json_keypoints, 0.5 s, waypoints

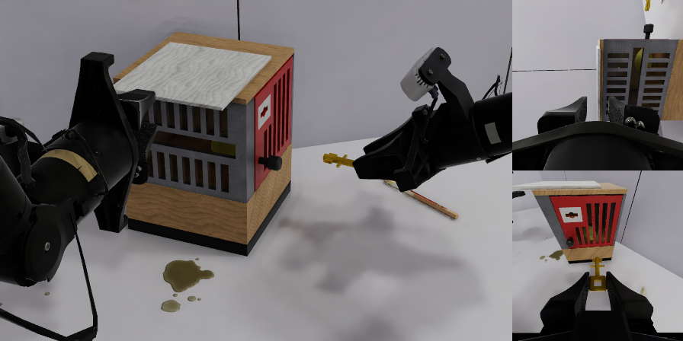R 417 -246 99, 63 61 -48, 70 -71 0, 27. L 411 0 196, 80 -60 -2, -1 1 -100, 26. Camera -233 103 509, 82 -27 -50, -32 -95 0
{"right": {"points": [341.8, -319.0, 157.2, 400.5, -228.7, 99.3, 433.6, -262.5, 99.4]}, "left": {"points": [315.1, 72.3, 198.4, 410.7, 0.5, 173.3, 411.4, 0.0, 219.3]}}

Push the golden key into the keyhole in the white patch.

{"right": {"points": [339.1, -281.3, 224.8, 390.2, -188.1, 165.0, 423.0, -216.0, 165.2]}, "left": {"points": [315.2, 72.4, 198.4, 410.8, 0.5, 173.1, 411.5, 0.2, 219.4]}}
